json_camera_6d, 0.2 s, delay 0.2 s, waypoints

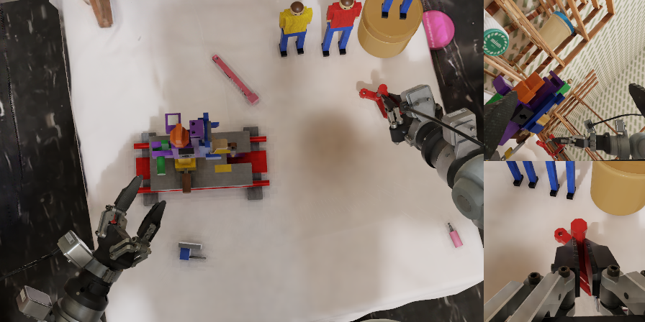R 246 -108 1333, -31 -47 82, 92 -38 13, 10. L -129 39 1130, 53 -84 -7, 42 34 -84, 93. Camera 1359, 0 -24 -97
{"right": {"position": [0.246, -0.108, 1.333], "rotation": [-0.252, -0.795, -0.551, 0.916, -0.379, 0.127], "gripper": 0.010}, "left": {"position": [-0.129, 0.039, 1.130], "rotation": [-0.735, -0.415, -0.536, 0.422, 0.339, -0.841], "gripper": 0.093}}

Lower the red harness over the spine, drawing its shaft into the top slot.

{"right": {"position": [0.213, -0.066, 1.314], "rotation": [-0.204, -0.822, -0.532, 0.888, -0.384, 0.252], "gripper": 0.000}, "left": {"position": [-0.122, 0.069, 1.125], "rotation": [-0.572, -0.508, -0.644, 0.482, 0.427, -0.765], "gripper": 0.038}}
